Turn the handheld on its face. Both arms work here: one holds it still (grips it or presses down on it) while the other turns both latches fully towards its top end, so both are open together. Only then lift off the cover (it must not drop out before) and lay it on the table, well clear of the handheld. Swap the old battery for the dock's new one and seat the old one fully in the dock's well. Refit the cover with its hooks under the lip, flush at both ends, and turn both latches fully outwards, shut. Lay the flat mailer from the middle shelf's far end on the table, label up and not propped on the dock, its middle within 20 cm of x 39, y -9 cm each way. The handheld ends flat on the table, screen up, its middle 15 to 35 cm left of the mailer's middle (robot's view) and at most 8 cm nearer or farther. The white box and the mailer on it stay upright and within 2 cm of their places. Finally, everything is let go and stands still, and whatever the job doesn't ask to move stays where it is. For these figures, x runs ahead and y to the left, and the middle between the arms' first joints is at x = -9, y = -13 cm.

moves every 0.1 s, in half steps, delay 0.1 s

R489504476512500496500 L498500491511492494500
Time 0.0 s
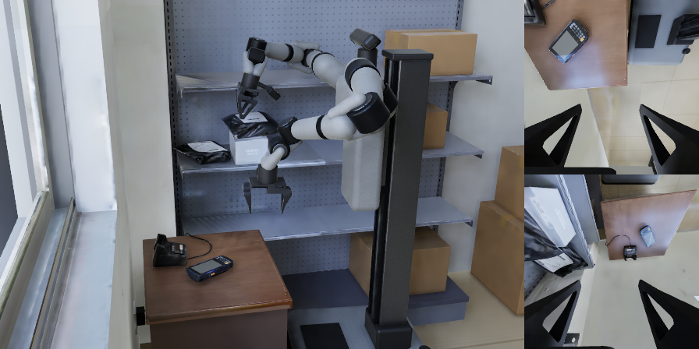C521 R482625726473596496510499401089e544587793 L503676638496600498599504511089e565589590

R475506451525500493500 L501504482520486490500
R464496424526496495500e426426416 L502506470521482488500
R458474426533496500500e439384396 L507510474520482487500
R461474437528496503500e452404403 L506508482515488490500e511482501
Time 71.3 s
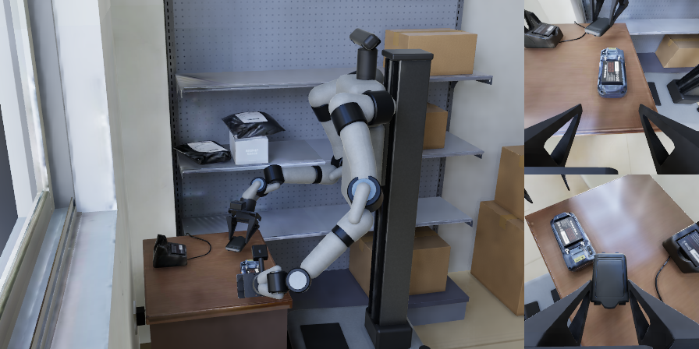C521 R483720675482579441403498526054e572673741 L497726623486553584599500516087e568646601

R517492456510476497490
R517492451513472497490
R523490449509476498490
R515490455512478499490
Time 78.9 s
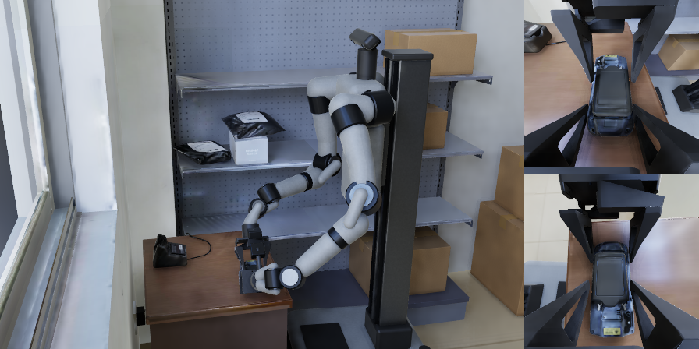C521 R495729647510579440401501485062e557670734 L495733639486553584599500516067e568651605

R502498503 L504506499
R502498503 L504506499
L506506498
L506506498
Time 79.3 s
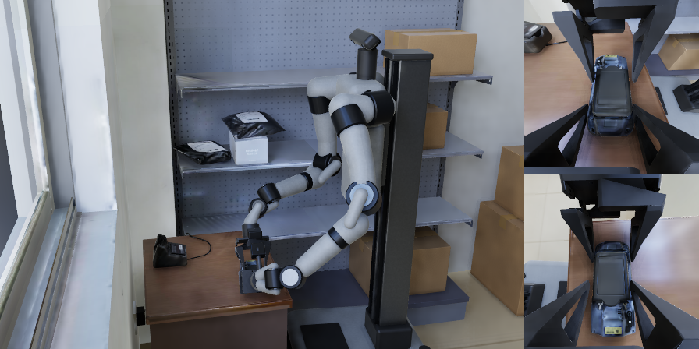C521 R495729647511579440401502485062e557670734 L495733639486553584599501516067e568651606

L505506496
L505506496
L506506498
L506506498
L505506496
R495488491494502502500 L503506498
R490476485488504501500 L506506498
R493482478487504500492 L506506498
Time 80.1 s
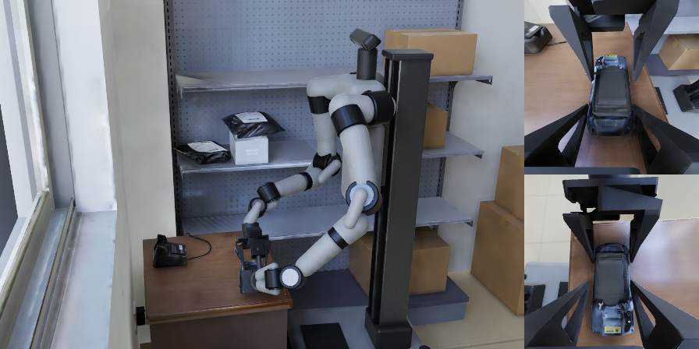C521 R495727646511577438401502485062e557670734 L495733639486553584599501516067e568651606

R500500480489504499492 L505506496
R502510483493502501485 L505506496
R501516492498502501485 L506506498
R500520500498502501485 L506506498
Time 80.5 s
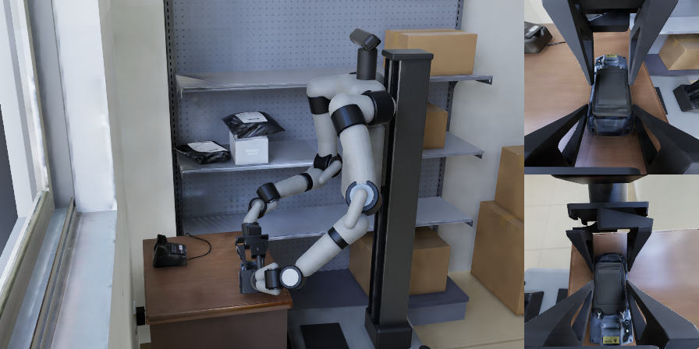C521 R495727643511574434401502485041e558670733 L495733639486553584599501516067e568651606

R501522504498502501485 L505506496
R507522505500502500487 L503506498
R512520499500502500494 L506506498
R516520498 L506506498
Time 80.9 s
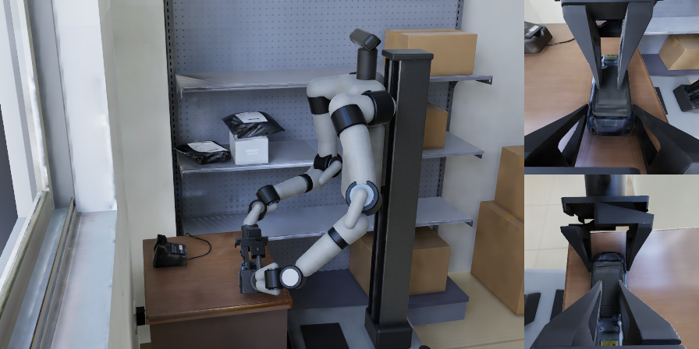C521 R494728643509573433401500486023e558670732 L495733639486553584599501516067e568651606

R517522499 L505506496
R514522499 L504506499
R509516495 L506506498
R509514495 L506506498
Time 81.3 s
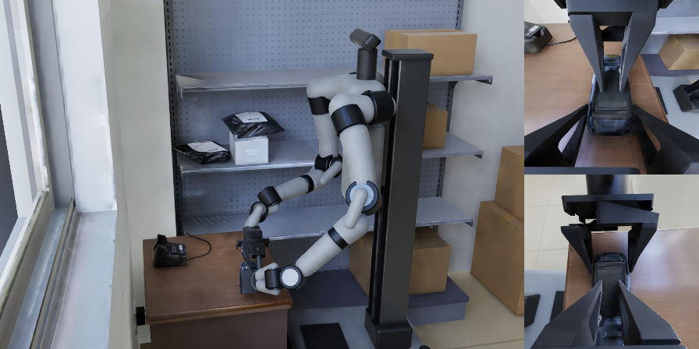C521 R495729642510573432401500486023e559671732 L495733639486553584599501516067e568651606

R510516497 L505506496
R505506493 L504504499
R501496489 L506506498
R498488501506492501500 L504506499
R495478514508484504500 L503504500
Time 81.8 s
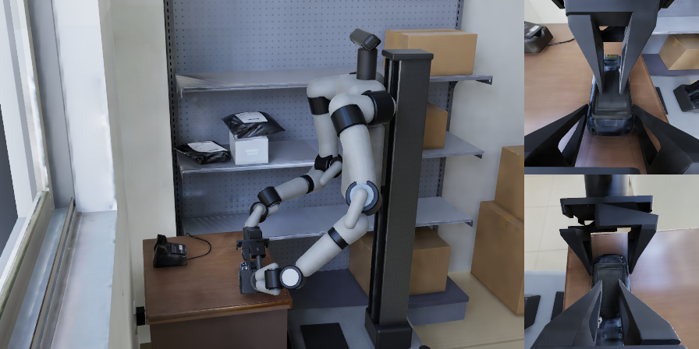C521 R496728641512573433401502485023e557670732 L495733639486553584599501516067e568651606

R490484523512476509509 L504506499
R494496522513470510509 L506506498
R502504519515466509512 L506506498
R502506522515466509508 L506506498
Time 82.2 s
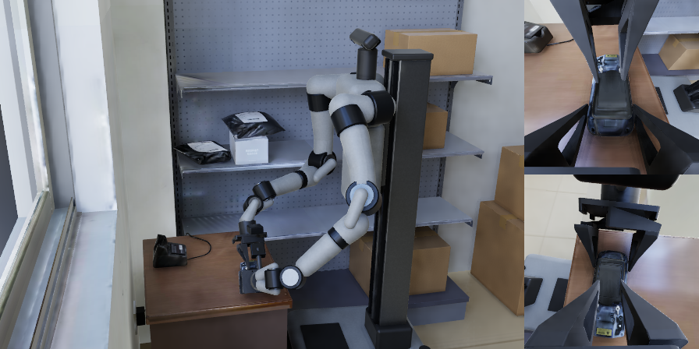C521 R495725645519579442406498466034e551668735 L495733639486553584599501516067e568651606

R499502521515466509510 L504504499
R499502521515466509507 L504504499
R499500521515466509510 L504504499
R499502521515466509508 L504504502
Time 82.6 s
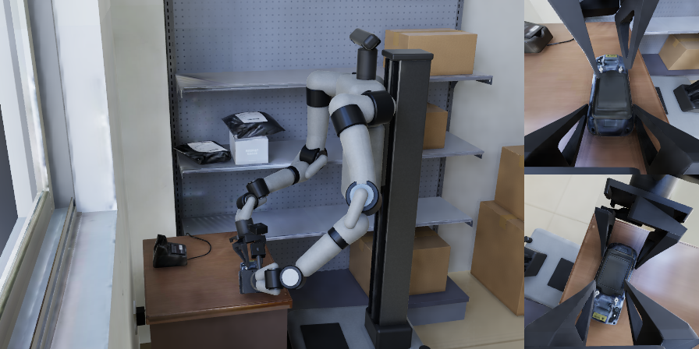C521 R495725649527585455417497445046e544664737 L495733639486553584599501516067e568651606

R498504514509480505500 L504504502
R499502511509480505507 L504504502
R503500513511474507506e464474506 L504504502
R499498511508478507500e465474507 L504504502
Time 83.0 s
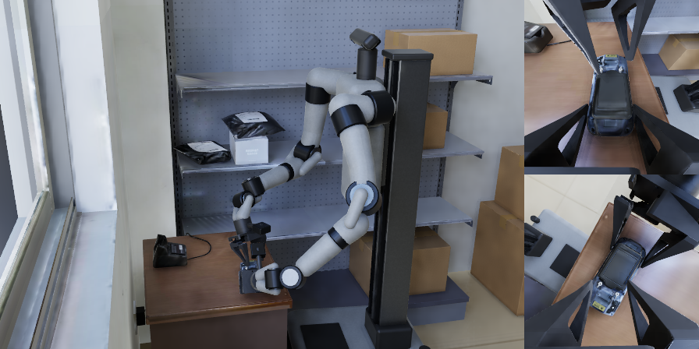C521 R496725651530589466427499431056e538660738 L495733639486553584599501516067e568651606

R493498511508482507507 L504504502
R497504515509480505507 L504504502
R504504512509476505505 L502504503
R501502507505486503500e480482500 L504504502
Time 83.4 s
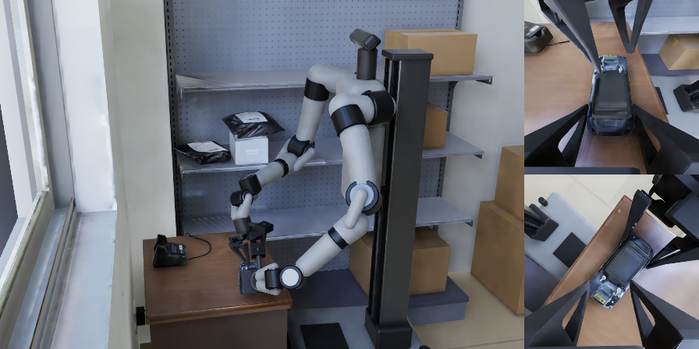C521 R495724654531592475437500422062e533657738 L495733639486553584599501516067e568651606

Re486486501 L504504502
L504504502
R497504500 L504504502
R500506500 L504504502
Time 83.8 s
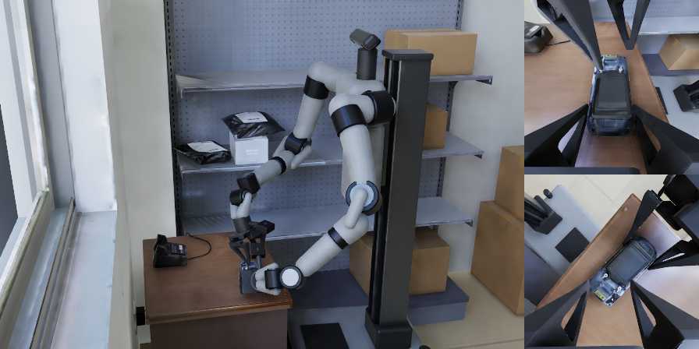C521 R495724654532592478440501420063e531655738 L495733639486553584599501516067e568651606

R499506498 L504504502
L504504502
L504504502
L504504502
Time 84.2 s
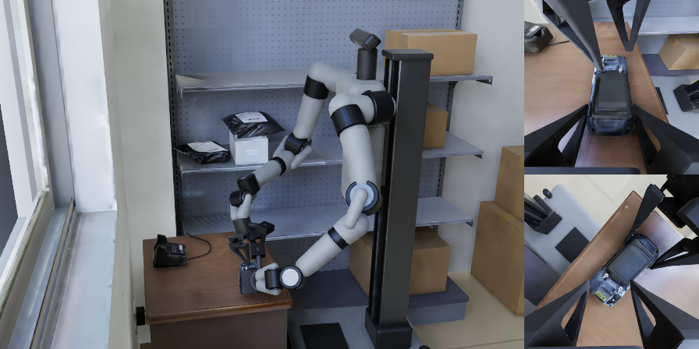C521 R495725655532592477439501420063e531655738 L495733639486553584599501516067e568651606

L504504502
L504504502
L504504502
L504504502
R506504501505494506492 L504504502
R514506502507488512492 L504504502
R519506498510486515485 L504504502
R515504493510488515485 L504504502
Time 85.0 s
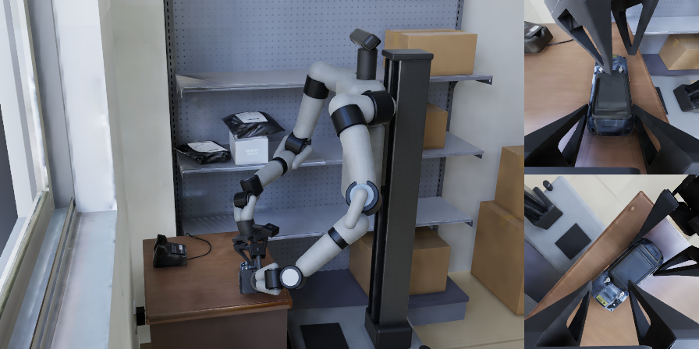C521 R498726654527595483445501416050e531654738 L495733639486553584599501516067e568651606

R509508495505494509485e488486497 L504504502
R503508498500498503485e487486500 L504504502
R490508503501502502485 L502504503
R491510505501502502485 L504504502
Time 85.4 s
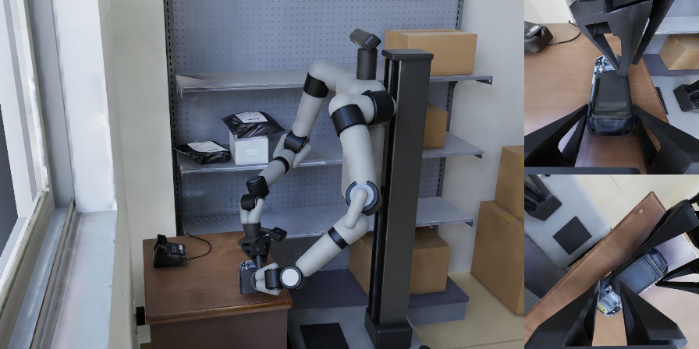C521 R500728654524596487448501414024e530653738 L495733639486553584599501516067e568651606

R497510505500500500485 L504504502
R502512506500500500488 L504504502
R504516512500500500491 L504504502
R507518515500500500494 L504504502
